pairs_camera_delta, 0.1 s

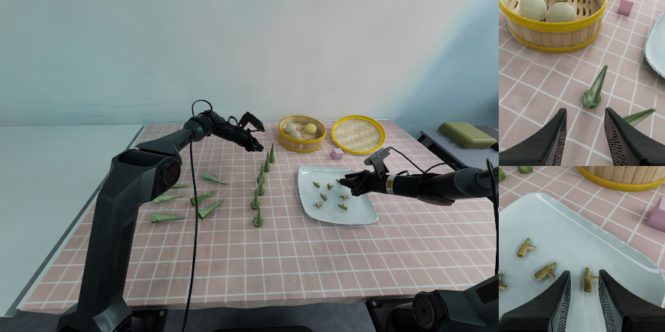R 347 48 602, -43 -3 90, 82 -44 37, 25. L 33 -82 664, 71 25 65, 42 60 -68, 35. Camera 515, 0 -69 -72

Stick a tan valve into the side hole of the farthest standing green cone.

R: position x=+0 y=+0 z=+0 grip=-1 | L: position x=+15 y=+0 z=+1 rotation rx=+0.6 ry=+3.4 rz=+0.8 grip=-1
